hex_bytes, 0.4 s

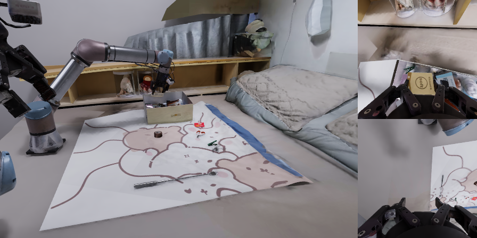R -238 102 332, 48 88 7, -13 0 99, 88. L -158 364 1457, -28 96 8, 86 21 47, 69. Camera 522, 0 36 93, 100 0 0

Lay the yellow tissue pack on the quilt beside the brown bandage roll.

8008008008008008000008017FC805800800800A9E
